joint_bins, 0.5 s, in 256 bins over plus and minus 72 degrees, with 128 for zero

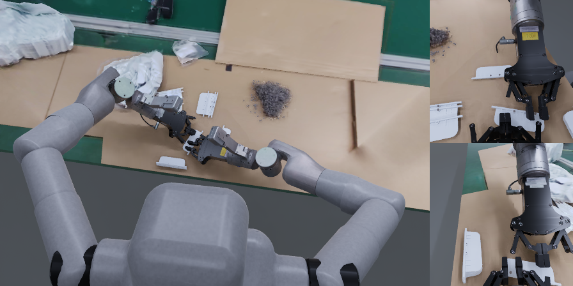R joints 49 36 -94 -89 50 -9 11, 380 71 22, 25 91 -34, 96 -27 0, 12. L joints -75 33 114 -55 -61 -23 -64, 428 72 17, -22 -80 -56, -96 27 0, 0. Camera -15 -25 1175, 34 2 -94, 7 -100 0

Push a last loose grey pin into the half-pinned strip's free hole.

127 127 128 130 127 127 128 41 128 128 128 128 128 128 128 0
